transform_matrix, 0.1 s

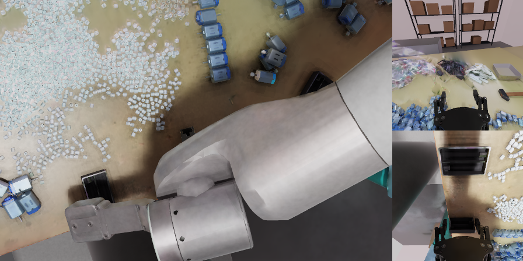R 183 -80 23, -3 -29 -96, 100 -3 -2, 69. L 570 232 254, 96 -13 -26, -14 -99 -1, 70. Camera 346 94 694, -16 -26 -95, -27 -91 30
right matrix: 0.022 0.999 -0.032 0.183 0.958 -0.030 -0.286 -0.080 -0.286 -0.024 -0.958 0.023; gripper: 0.069
left matrix: 0.255 -0.138 0.957 0.570 -0.047 -0.990 -0.130 0.232 0.966 -0.012 -0.259 0.254; gripper: 0.070

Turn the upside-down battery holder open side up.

right matrix: 0.011 1.000 -0.006 0.190 0.951 -0.012 -0.310 -0.078 -0.310 -0.003 -0.951 0.023; gripper: 0.070
